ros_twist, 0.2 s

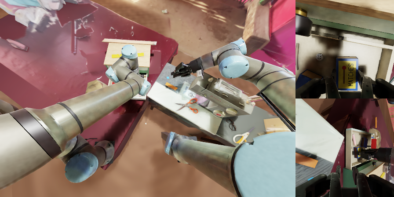R 503 -202 187, 5 71 -70, 6 70 71, 30. L 519 75 50, 0 0 -100, 10 -99 0, 48. Camera 180 -2 680, 30 -3 -95, -3 -100 2

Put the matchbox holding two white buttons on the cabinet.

right_twist: {linear: {x: 0.000, y: 0.000, z: 0.000}, angular: {x: 0.00, y: 0.00, z: 0.00}}
right_gripper: {position: 0.030}
left_twist: {linear: {x: -0.001, y: 0.000, z: -0.001}, angular: {x: 0.00, y: 0.00, z: 0.00}}
left_gripper: {position: 0.048}
